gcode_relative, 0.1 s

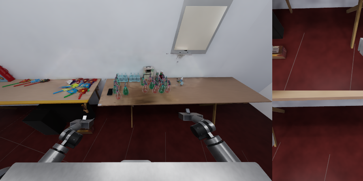R 533 -426 225, 75 -1 -66, -1 -100 0, 78. L 510 439 155, 74 2 -67, 1 -100 -2, 78. Base. Camera 77 0 895, 75 0 -66, 0 -100 0

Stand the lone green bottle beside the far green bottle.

T1 G91 G1 X0.1 Y0.0 Z0.1 A0.1 B0.1 C-0.1 S76.9
T2 G91 G1 X1.3 Y-2.1 Z3.5 A-0.1 B-0.4 C0.2 S77.7
